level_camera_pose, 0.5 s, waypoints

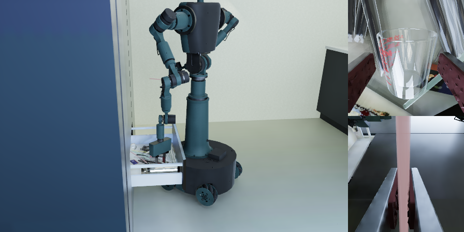R -42 524 2186, -32 0 -95, 1 -100 0, 5. L -83 908 1657, -1 100 -6, 67 5 74, 54. Base. Camera 943, 0 34 94, 100 0 0
R489631797468500405501400500005 L479727664499600494567505574054 B500500500

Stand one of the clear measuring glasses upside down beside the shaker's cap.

R489631797468500405501400499003 L479728664499600494567505574053
